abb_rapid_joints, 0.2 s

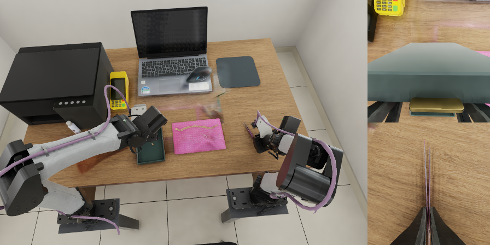R joints -30 78 19 -7 -25 -43, 236 -363 18, 52 19 -83, 32 -95 -1, 5. L joints -54 89 61 -45 -28 -54, 254 95 138, 54 6 -84, 8 -100 -3, 60. Camera -112 -42 858, 47 -2 -88, -8 -100 -2
T_ROB_R: MoveAbsJ [-29.9,77.7,18.6,-7.2,-25.1,-42.9], vmax, fine, tool0;
T_ROB_R: g_MoveTo 4.8;
T_ROB_L: MoveAbsJ [-54.1,88.6,60.6,-44.8,-28.0,-53.5], vmax, fine, tool0;
T_ROB_L: g_MoveTo 59.9;

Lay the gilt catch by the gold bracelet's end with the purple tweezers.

T_ROB_R: g_MoveTo 3.8;
T_ROB_L: MoveAbsJ [-45.9,93.3,68.9,-40.1,-27.9,-43.1], vmax, fine, tool0;
T_ROB_L: g_MoveTo 59.7;
